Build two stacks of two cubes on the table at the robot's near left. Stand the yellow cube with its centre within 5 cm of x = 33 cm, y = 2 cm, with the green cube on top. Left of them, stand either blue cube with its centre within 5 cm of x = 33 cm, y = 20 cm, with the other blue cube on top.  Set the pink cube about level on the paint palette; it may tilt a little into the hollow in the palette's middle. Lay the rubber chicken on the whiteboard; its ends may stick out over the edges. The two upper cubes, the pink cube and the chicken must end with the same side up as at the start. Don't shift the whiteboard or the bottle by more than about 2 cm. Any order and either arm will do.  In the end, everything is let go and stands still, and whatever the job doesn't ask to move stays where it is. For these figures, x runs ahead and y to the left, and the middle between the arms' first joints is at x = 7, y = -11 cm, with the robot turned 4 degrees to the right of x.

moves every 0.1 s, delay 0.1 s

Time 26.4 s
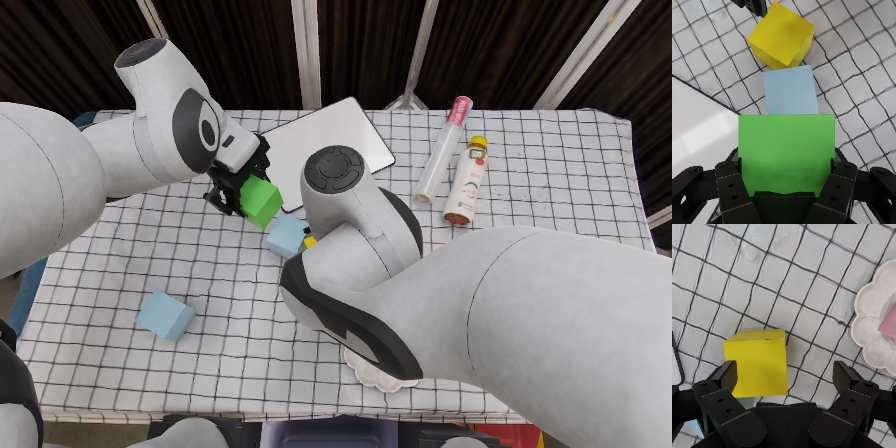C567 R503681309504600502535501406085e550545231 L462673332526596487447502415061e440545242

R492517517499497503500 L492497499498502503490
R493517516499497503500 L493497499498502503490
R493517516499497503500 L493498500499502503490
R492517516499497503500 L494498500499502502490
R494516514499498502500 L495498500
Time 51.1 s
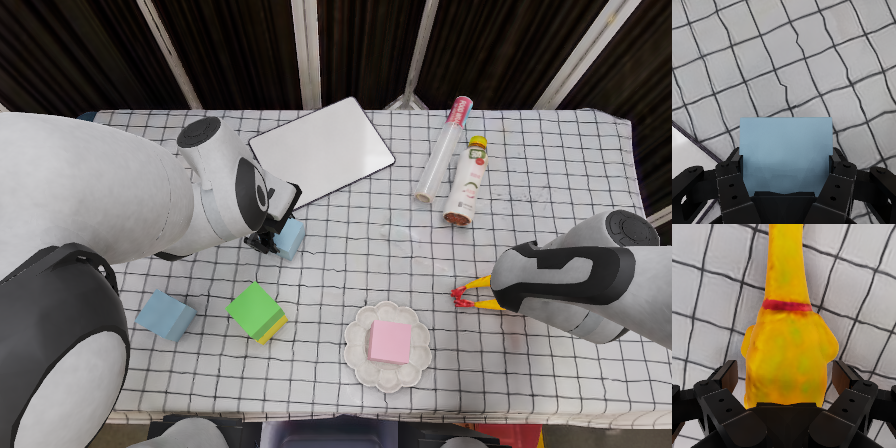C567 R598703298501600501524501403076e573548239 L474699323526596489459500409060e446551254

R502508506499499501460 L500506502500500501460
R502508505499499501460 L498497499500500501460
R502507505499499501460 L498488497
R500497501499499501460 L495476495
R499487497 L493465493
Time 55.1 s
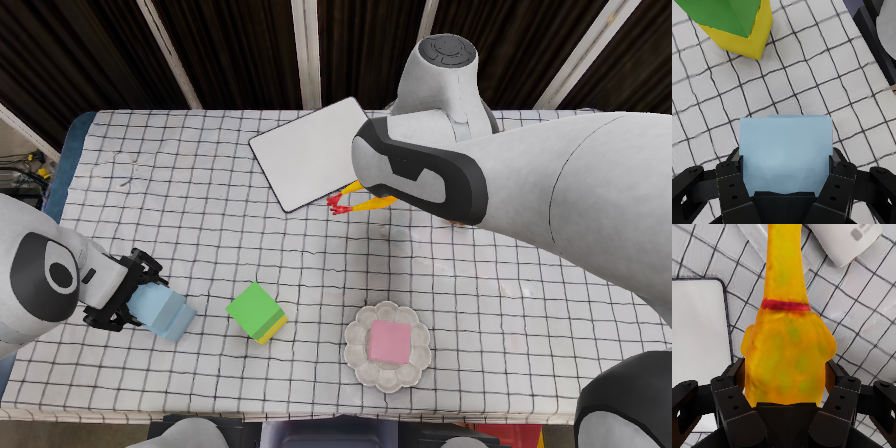C567 R529674344496600500545502411066e557550246 L418681283526596489457501410060e432542205

R478499527500500495490 L499504488
R475500530500499495490 L500503490
R480499525500500495490 L501502492
R478500526500500495490 L502500494
R477501528500499495490 L502499495
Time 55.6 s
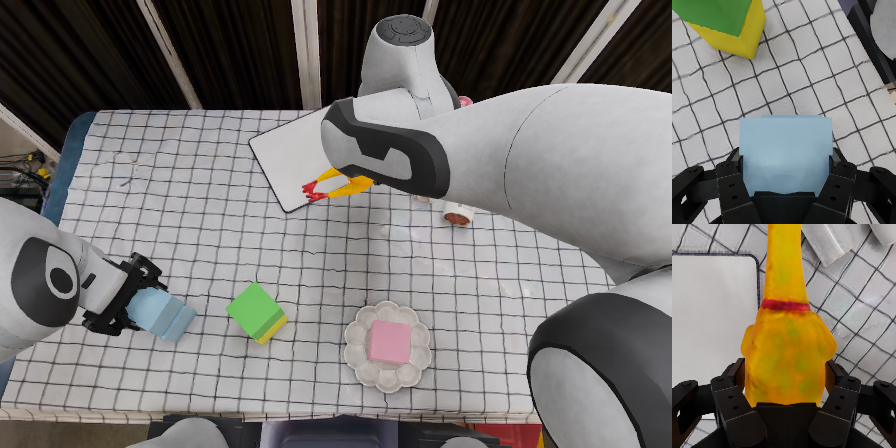C567 R516675353496600500548502412066e554555255 L418682281525596488456500410060e432542205

R474501531501499495490 L502499497
R480500527501500495490 L502498498
R479502528501500495490 L502499499
R478503529501500495490
R475503532501499495490
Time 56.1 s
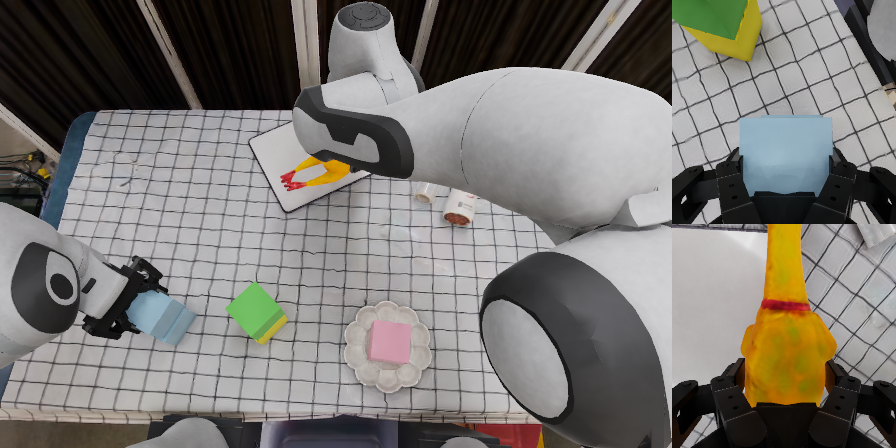C567 R504677361496600499552501414066e550562263 L418682280525596488455500410060e432543203

R480501528501500495490
R479504529501500495490
R479507531502500495490
R476509534502499495490
R482507529502500495490
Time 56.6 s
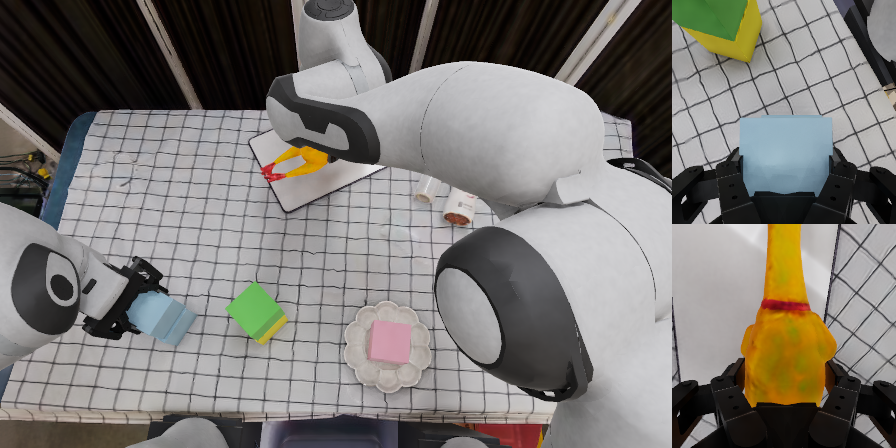C567 R492681369495600498555501416066e545572272 L418682280525596488455500410060e432543203

R484513528502501495490
R488517527502501494490
R495512523502501494490
R501514519503502494490
R506514515503502494490
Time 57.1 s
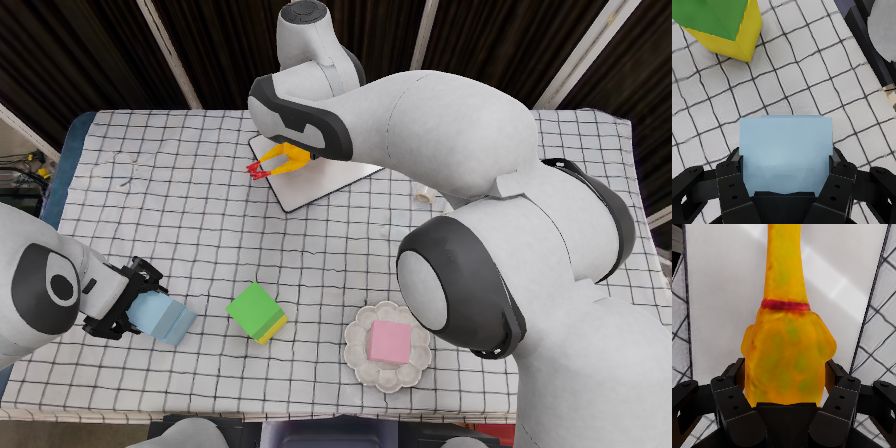C567 R483690375495600497557501418066e540583278 L418682280525596488456500410060e432543203

R510512512503502494490
R510509511504502494490
R509506512505502494490
R508500512505502494490
R508498512505502494490 Le504499504
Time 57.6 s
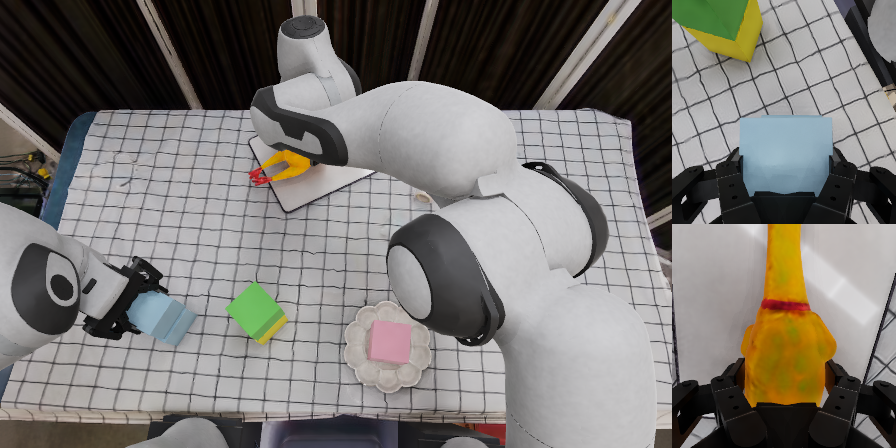C567 R483698375495600496557499418066e539589281 L418682280525596488456500410060e432543203

R508497512505502495490 Le505499504
R508499512505502495490
R508501511505502495490
R509502511505502495490
R509500511505502495490
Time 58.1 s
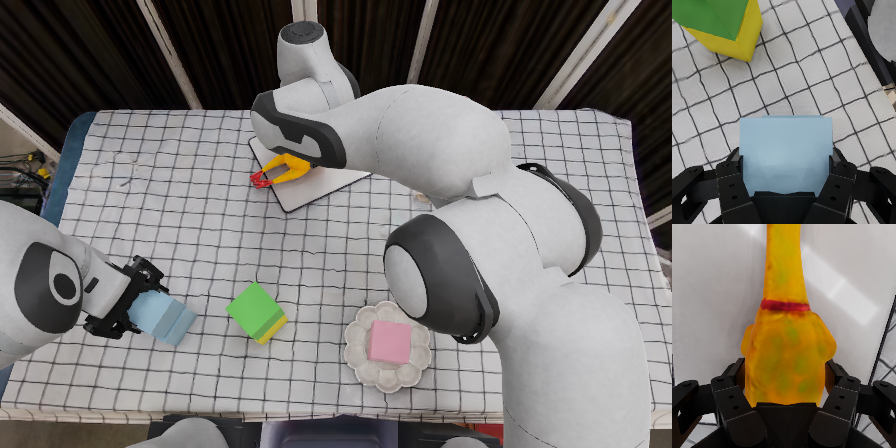C567 R483700375496600496557499418065e538590281 L419682280524596488456500410060e433543203

R509497512505502495490
R509495512505502495490
R509495512505502495490
R509495512505502495490
R509495512505502495490
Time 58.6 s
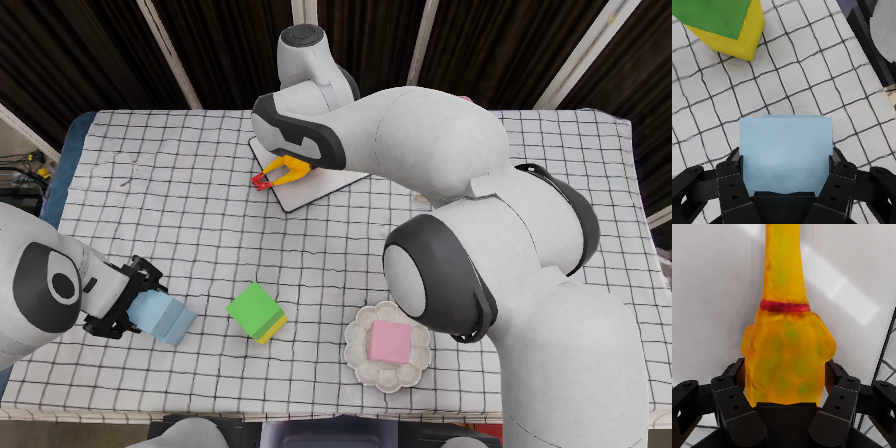C567 R483701375496600496557499418065e538591281 L418682280525596489457500410060e433542203

R509495510504502495490
R507496507502501496490
R504497503
R502498500
hold
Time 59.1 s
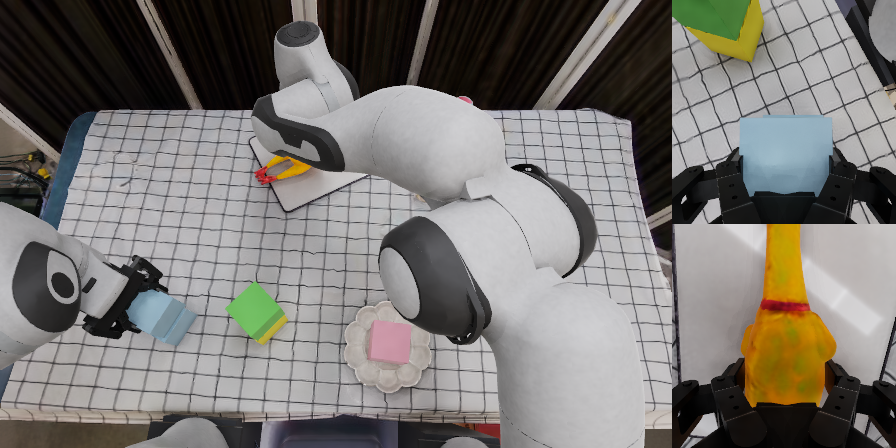C567 R485700379500600501556501417065e537591281 L418682280525596488456500410060e433542203

R500499498
R500499498
R500499498
R499500498
R499500498
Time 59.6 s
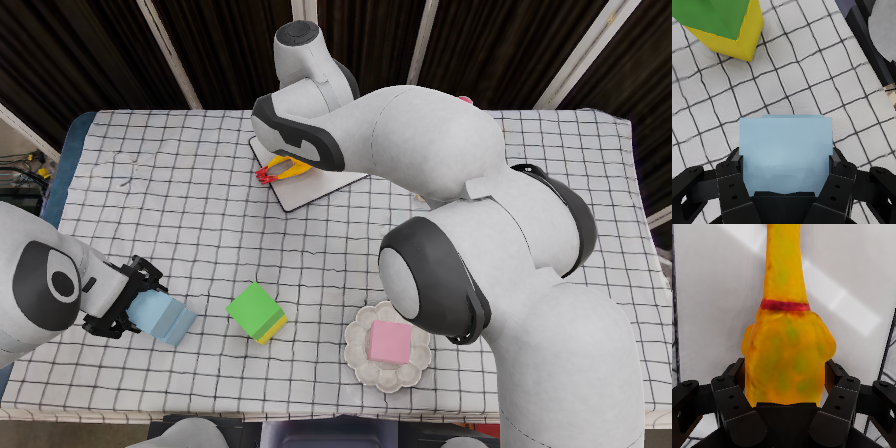C567 R485700378501600500556500417065e537591281 L418682280525596488456500410060e433542204

R498500499
hold
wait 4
R499500500500500501520 L500499500500500500525
R499499499500500501520 L500499500500500500525
R499499499500500501520 L500499500500500500525
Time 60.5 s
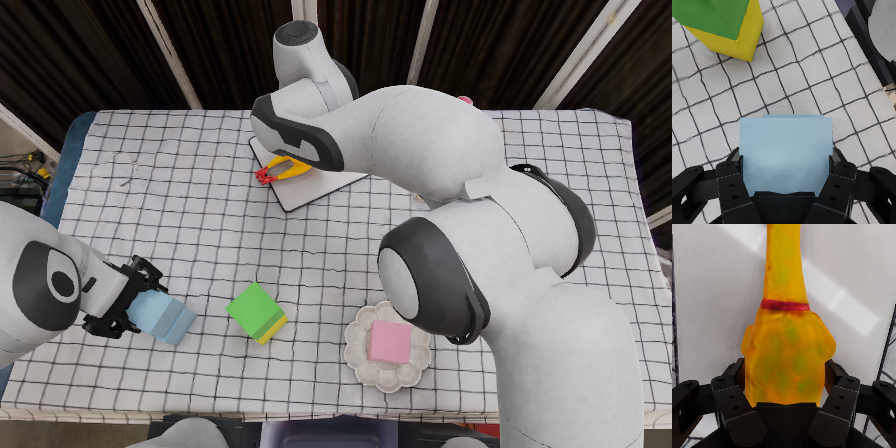C567 R485700378501600500556499417068e537591281 L418682280525596488456500410063e433542204

R500499500500500501514 L500499500500500500519
R501494496 L498493500500500500507
R501490492 L497487500
R502475492 L497472500
R502460492 L497458500
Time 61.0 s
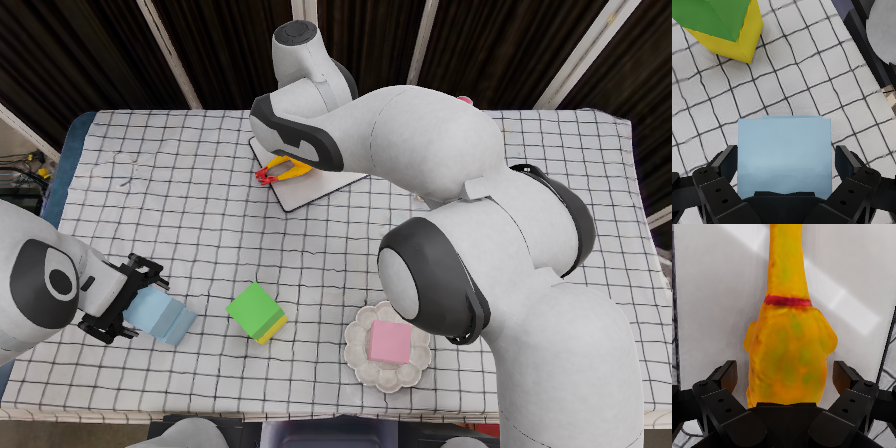C567 R484700378500600500556500417085e537590281 L418681280526596487456499410085e433543203

R504448494 L498449500
R505442494 L499445500503500503500
R505452495 L499454498503499504500
R504464496 L499465496502499504500
R503480495 L498480495501499504500
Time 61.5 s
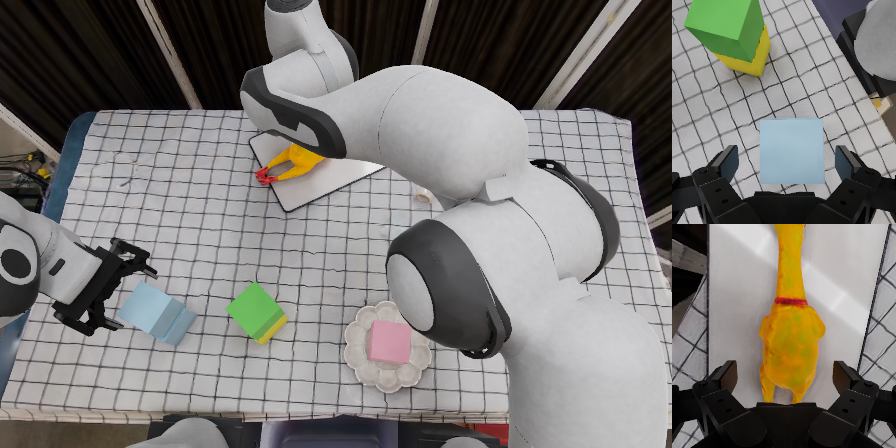C567 R484684379501600502556501417085e538584278 L419665281528595487455501411085e437545193

R502492494 L497490495500498504500
R502497493 L496496495500498505500
R502498493 L496498495499498505500
R502498493 L496498495500499504500
R502498494 L496498495500499504500
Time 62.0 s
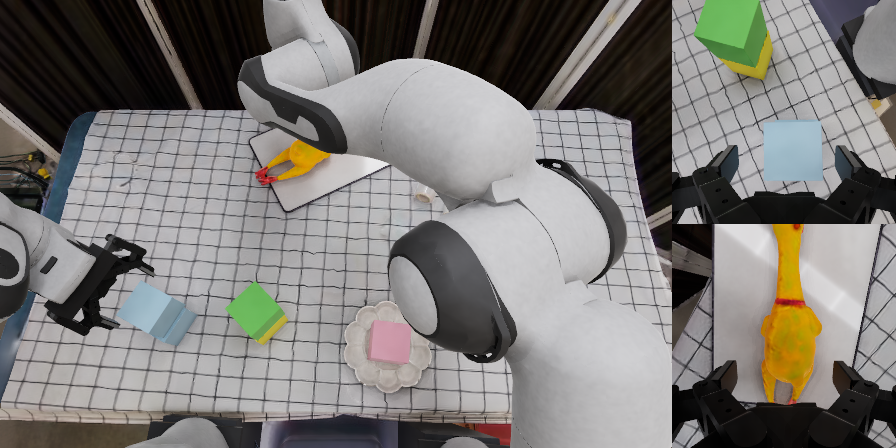C567 R484681379501600501555500417085e538583278 L419662281528595488455502411085e438546189

R502498495 L497497496500499503500
R502498496 L499497496
R502497496 L500498497
R501497497 L501500498
R501498498 L502502498
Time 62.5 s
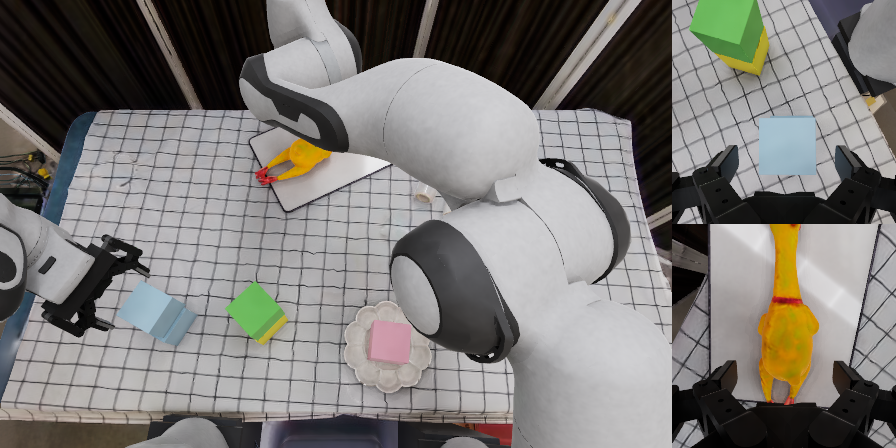C567 R485680378500600500555500417085e539583277 L418661280525596487456500410085e438547187

L501503498
L501503499
hold
L499501502
L499500502
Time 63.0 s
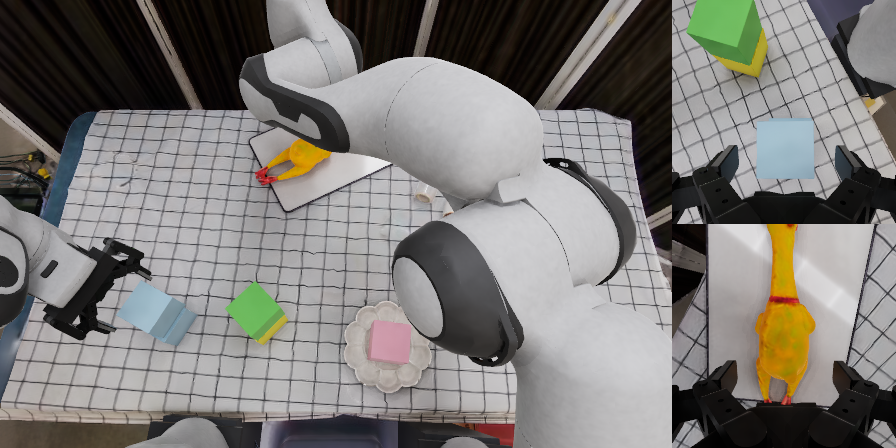C567 R485680378500600500556500417085e539581277 L419662279525596487456500410085e439547186

L499500502
L499500502
L499500502
hold
hold
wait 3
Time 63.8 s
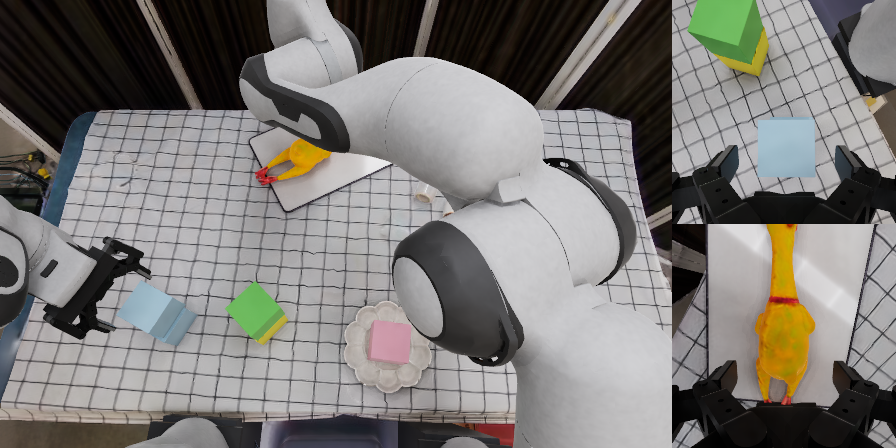C567 R485680378500600499556500417085e539581277 L418661280525596488456500410085e439547186

hold
hold
hold
hold
hold
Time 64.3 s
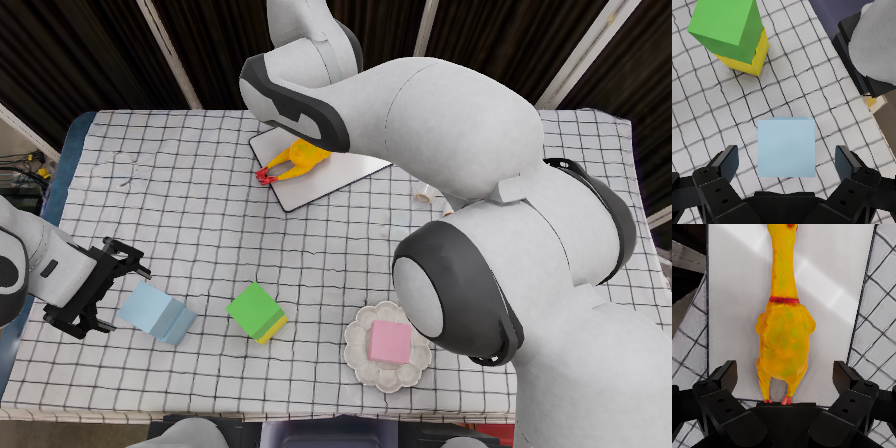C567 R485680378500600500556500417085e539581277 L418661280525596488456500410085e439547186

hold
hold
hold
hold
hold
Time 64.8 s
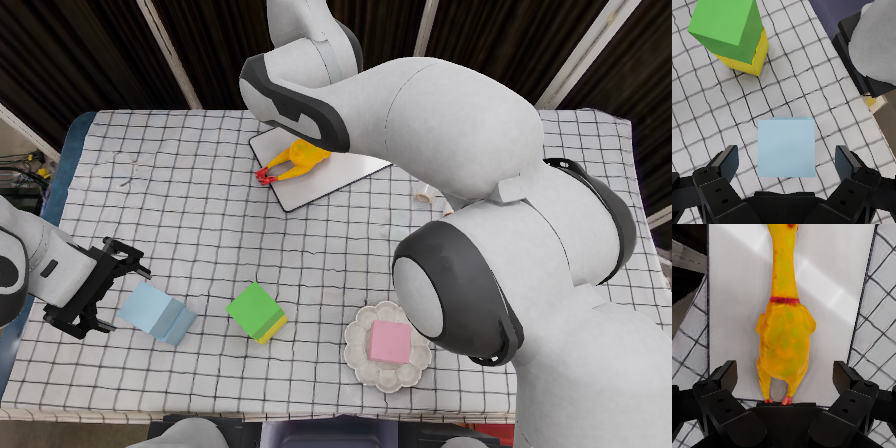C567 R485680378500600500556500417085e539581277 L418661280525596488456500410085e439547186

done
